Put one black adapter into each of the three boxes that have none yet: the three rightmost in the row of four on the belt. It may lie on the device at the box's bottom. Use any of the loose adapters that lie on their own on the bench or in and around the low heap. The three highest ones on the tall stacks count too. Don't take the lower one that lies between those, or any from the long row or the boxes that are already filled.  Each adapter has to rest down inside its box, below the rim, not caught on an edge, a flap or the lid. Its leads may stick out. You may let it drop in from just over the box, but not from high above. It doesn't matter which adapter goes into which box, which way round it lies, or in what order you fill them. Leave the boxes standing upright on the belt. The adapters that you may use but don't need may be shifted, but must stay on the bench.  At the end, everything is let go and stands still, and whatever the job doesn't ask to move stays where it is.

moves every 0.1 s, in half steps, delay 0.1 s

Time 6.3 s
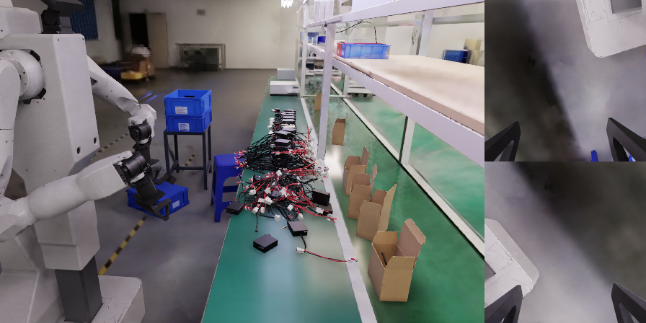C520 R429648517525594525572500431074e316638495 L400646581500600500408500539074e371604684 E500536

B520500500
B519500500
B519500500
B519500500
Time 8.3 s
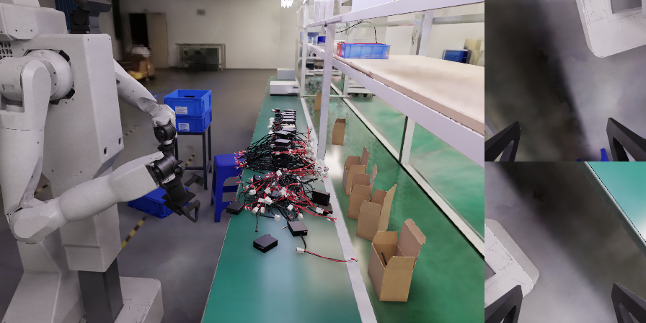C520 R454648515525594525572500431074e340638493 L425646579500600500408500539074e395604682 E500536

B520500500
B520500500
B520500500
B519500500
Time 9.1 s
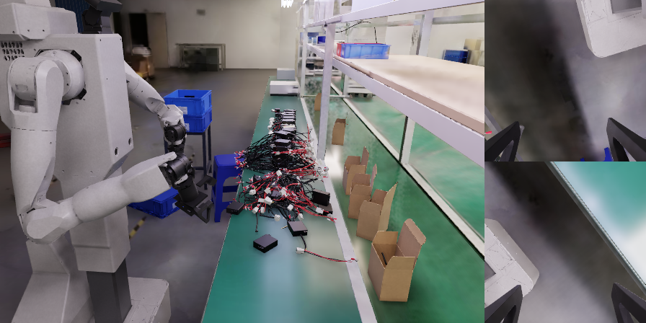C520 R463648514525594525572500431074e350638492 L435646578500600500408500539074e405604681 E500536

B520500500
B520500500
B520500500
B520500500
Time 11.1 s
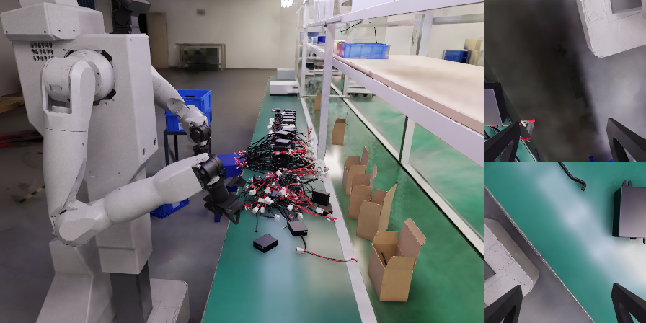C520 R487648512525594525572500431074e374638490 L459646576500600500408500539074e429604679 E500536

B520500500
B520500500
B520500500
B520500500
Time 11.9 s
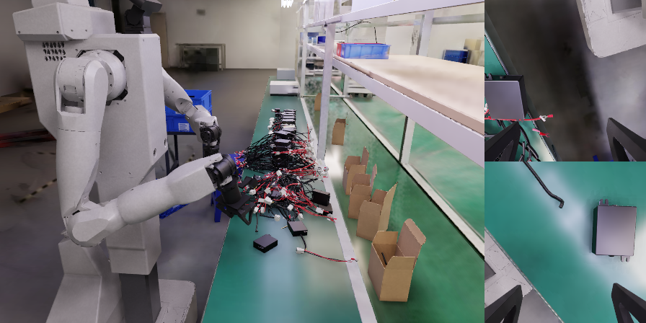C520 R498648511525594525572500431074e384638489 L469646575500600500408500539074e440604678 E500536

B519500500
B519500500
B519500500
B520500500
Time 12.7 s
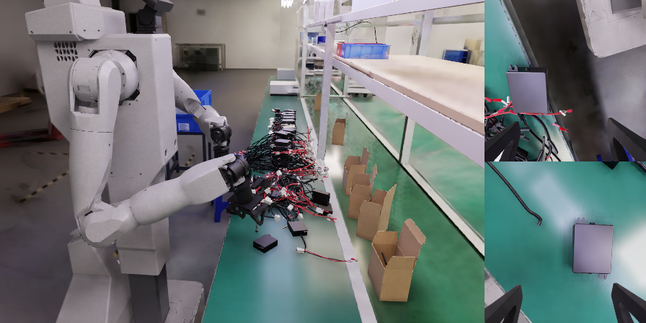C520 R507648510525594525572500431074e394638488 L479646574500600500408500539074e449604677 E500536

B520500500
B520500500
B519500500
B519500500
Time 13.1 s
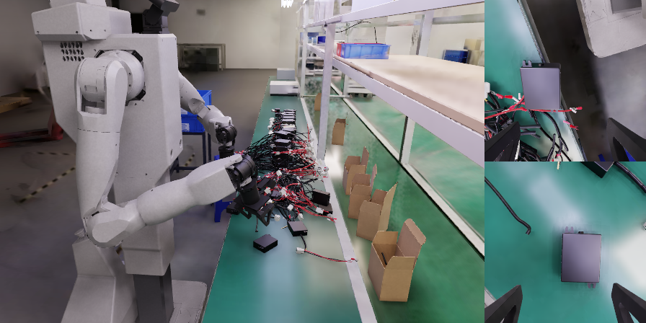C520 R512648510525594525572500431074e399638487 L484646573500600500408500539074e454604677 E500536

B519500500
B514500500
B510500500
B505500500
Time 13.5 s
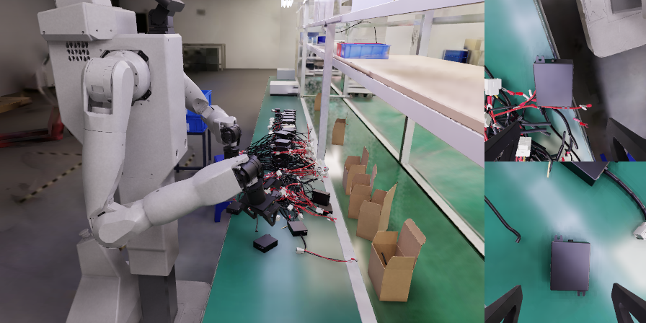C520 R516648509525594525572500431074e403638487 L488646573500600500408500539074e458604676 E500536

hold
hold
E500592
E500592
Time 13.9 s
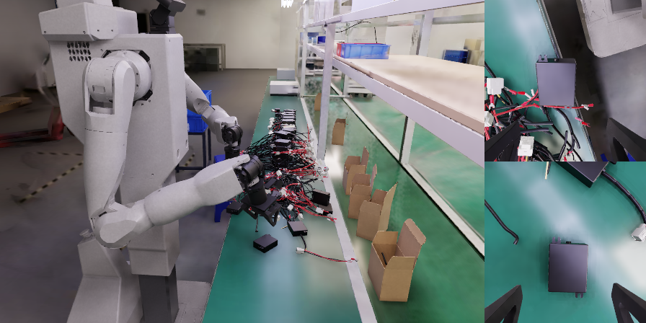C520 R517648509525594525572500431074e404638487 L488646573500600500408500539074e459604676 E500540

E500547
E500507
hold
hold
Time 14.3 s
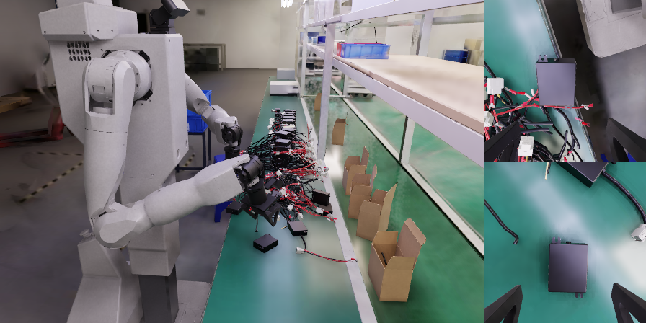C520 R517648509525594525572500431074e403638487 L488646573500600500408500539074e458604676 E500554

R502518500 L506522499
R502538500500502500500 L510546497500502500500
R502554502e481506578 L508566497502502502500
R495556507e480506592 L500566496
R497550512502502502500e486502584 L498556496500502504500
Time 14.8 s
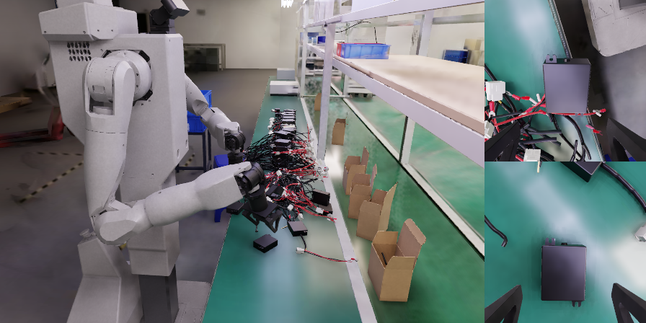C520 R518657508526594524571499430074e402639494 L492656573501600501408500540074e456607675 E500554

R497532514 L498534498
R497524506 L496528500
R500520496e497498534 L496528498
R500520498500502502500e497498538 L494526497
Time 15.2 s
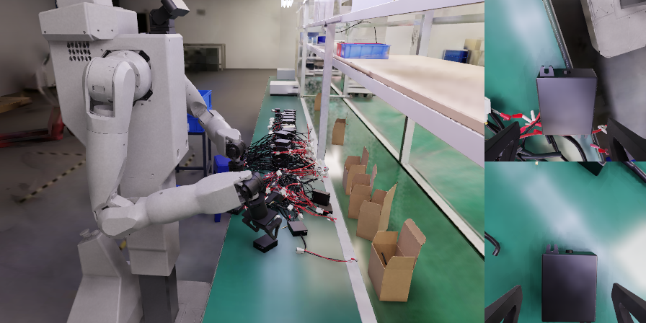C520 R518662509525593525571499430074e400639503 L492662573501600501409500541074e454609674 E500554

R499518508 L494522499
R499514510 L496516498
R498512500 L496516498
R498512498 L496516498
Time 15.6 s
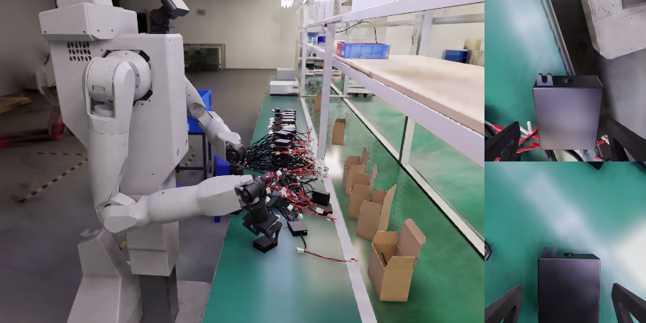C520 R518665510525594525570500429074e400639508 L492666573501600501409500541074e452610673 E500554

R498514498 L496516498
R498510502 L496512498
R498506502 L496506498
L496502498
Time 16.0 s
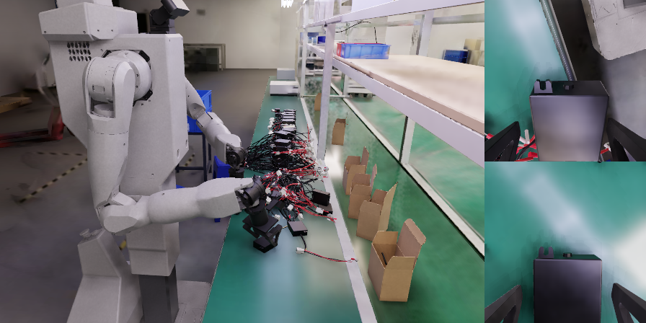C520 R518667510525594525570500429074e400639508 L492669573500600501409500541074e451611673 E500554

L496500498
hold
hold
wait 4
R500498498500502500460 L500498500500502500460
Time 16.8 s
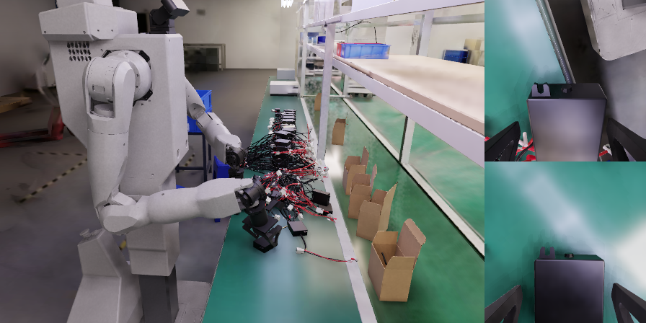C520 R518668510525594525570500429074e400639509 L491669573500600501409500541074e451611673 E500554

R500498500500502500460 L500498500500502500460
R500498500500500500460 L500498500500500500460
R498498502500500500460 L504498500500500500460
R500498500500500500460 L502498500500500500460
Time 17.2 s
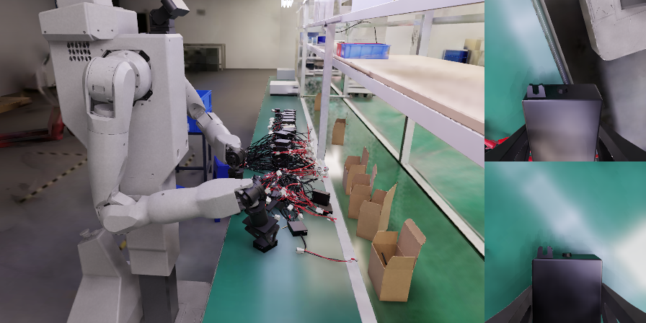C520 R518668509525594525570500429053e399639509 L491669573499600501409499541053e451611673 E500554

R498498500500500500460 L502498500500500500460
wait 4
R502470498498496498490 L506464501498500496490
R506444497497494494490 L512430501497498492490
R513414493495490490490 L518396500497498490490
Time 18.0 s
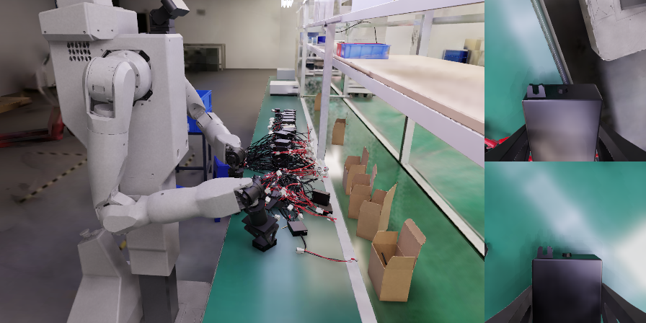C520 R517666510524594525571500430053e400639508 L490667572499600500409499541053e452610673 E500554

R519398486495488488490 L534378503495498486490
R534392477493486487490 L561382505494498482490
R546394472493484485490 L571396508494496482490
R549418467493484485490e560494452 L575428507495496486490
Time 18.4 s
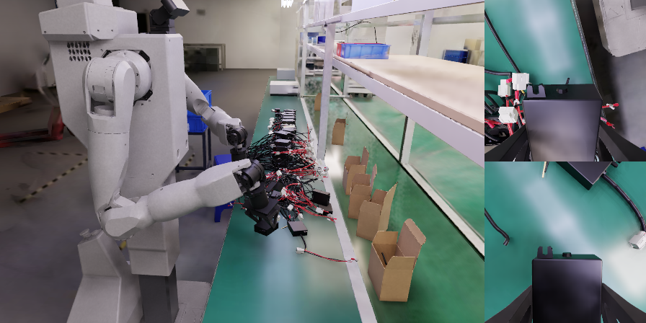C520 R521647507528593525578493437053e406639499 L500644572509600497409510539053e459604676 E500554

R549436463495486484490e554492457 L573456509497498490490
R547450468495488488490 L567470508497500492490
R532466479495492492490 L545480506497498494490e520478504
R540472472495492492490 L545484506497498494490e520478504
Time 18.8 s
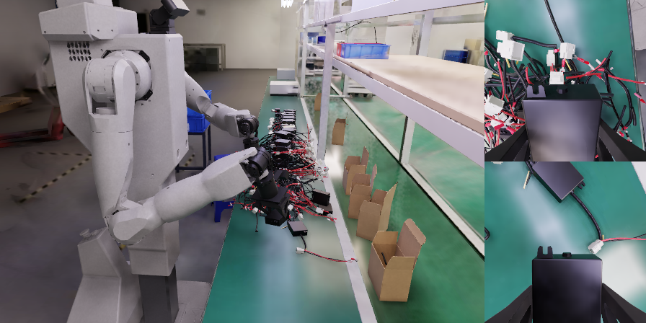C520 R528638501532592524582485445053e414638491 L514638574516599494409517537053e464601676 E500554

R545474468497488490490 L561484506499500492490
R555474461495488488490e542482434 L577486509499498492490
R543476466495494490490e529480427 L555488507497498494490
R541478462493492493490 L550486501497498494490
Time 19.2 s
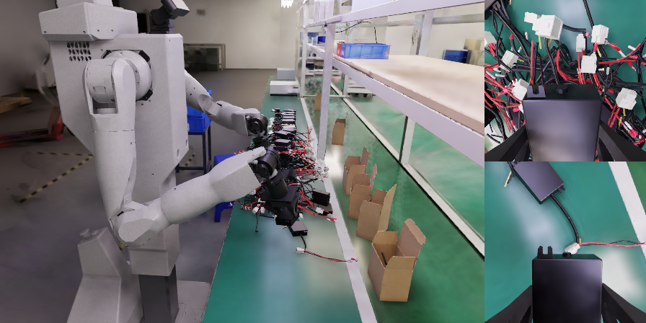C520 R535636498535590526585481451053e420637486 L525637576520598494409520536053e467599675 E500554

R548482457493490491490 L554490501497500494490
R559480461495488488490e539474438 L571488504497498492490
R541482470497494492490e526474431 L555486505497498494490e518486496
R540482458495492492490 L551486503497498494490e518486496
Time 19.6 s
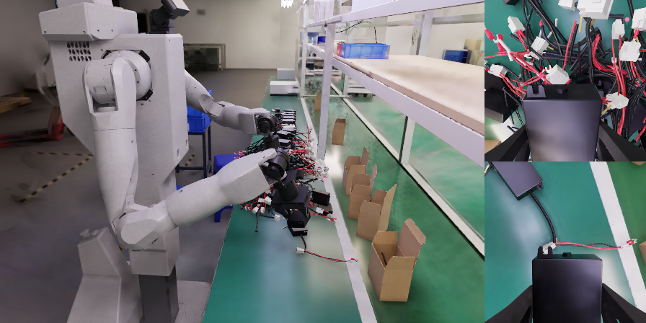C520 R542635493537589527587476458053e425634476 L536636576524597492410525535053e469599673 E500554

R550480451495492490490 L563484504497500492490
R558480459495490490490e537470448 L573488507497498492490
R542480474497492492490e527470443 L551488503
R539478462493492493490 L550484501497500494490
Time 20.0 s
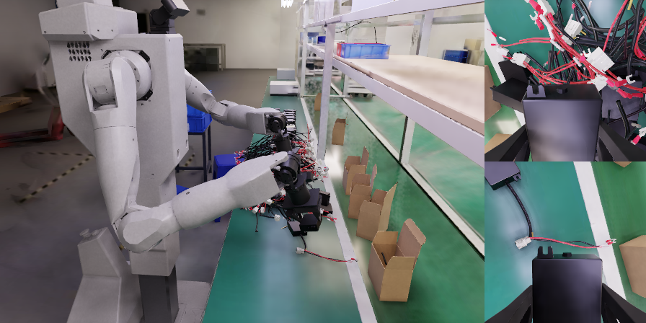C520 R551634486539588528589472465053e430629466 L549635578528595491410530533053e473598671 E500554

R548478451493492489490 L558484501497500494490
R556480459495490488490 L575484503495498492490
R542480472497494492490e527472461 L555484505497498492490
R541478470497492492490e526468455 L551486503497498494490
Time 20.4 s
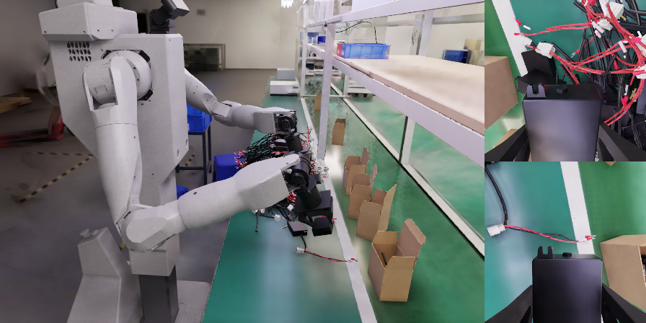C520 R558633480542587527589466470053e435626461 L560634579532594489411534532053e476598668 E500554

R546476458495490490490 L558488503497500494490
R559474446495490488490 L574486501497500492490
R543478468497494492490 L553482503497498492490
R544478476497494492490 L552482501497498492490
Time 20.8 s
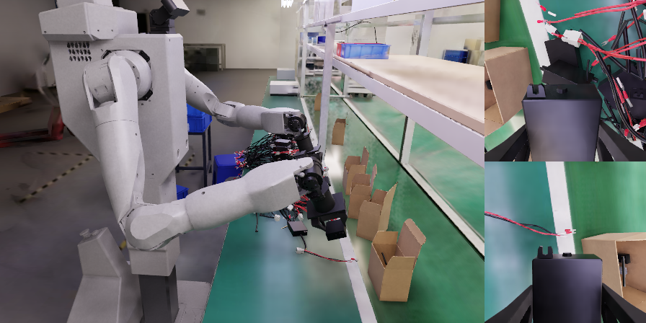C520 R566632473544585528590462478053e440621455 L571634580536593488413538531053e479598665 E500554

R552480473497490490490e534472479 L560486501497500494490
R561480464495488488490e542466478 L576486501495498492490
R543474466495494490490 L554482499495498494490
R548474472497496490490 L552484495497498494490
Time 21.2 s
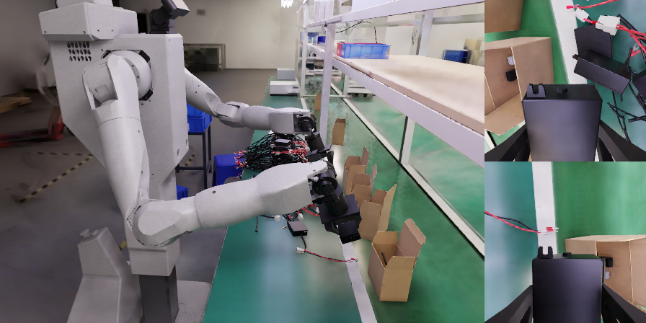C520 R574632469545584530589457485053e446618453 L584633581540591487414542529053e483598660 E500554

R556482479497492490490 L559490491497500492490
R562486478497490492490 L569490488497500492490
R549480488497492492490 L550490493497500494490
R544478494499496492490 L541488490
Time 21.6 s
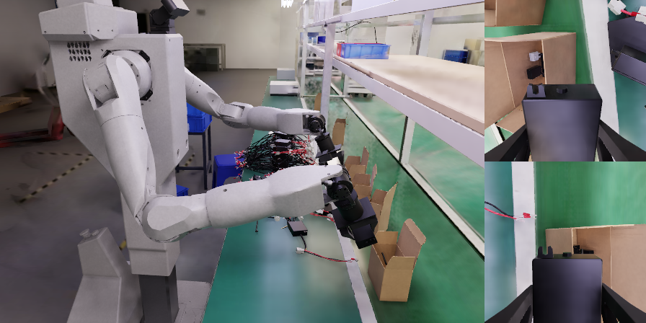C520 R584631463547583530588453491053e452614453 L596633579544589486416546528053e487597655 E500554

R538484497499496494490 L535490489498500496490
R536488497 L535492489
R530486497499498494490 L527492489500498496490
R526482500499498494490 L521490490
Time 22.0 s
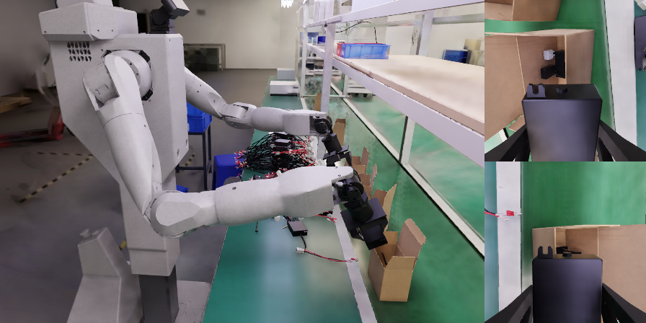C520 R588632463548582531587452493053e457612454 L601634578545588485416547527053e489597651 E500554

R522484498 L519488492
R522482496500498496490 L518490494500500496490
R522484498499496494490 L518490494
R522484500499498494490 L516492497
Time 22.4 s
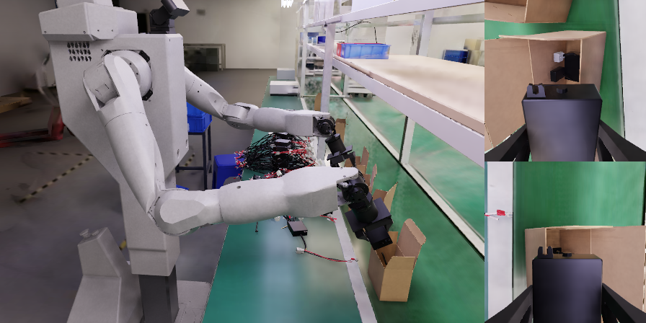C520 R592632463549581532587450495053e459610455 L605634577547587485417549526053e491597648 E500554

R518484500 L514490495
R514482501 L510488497
R510482501 L506488499
R508484499 L504488500
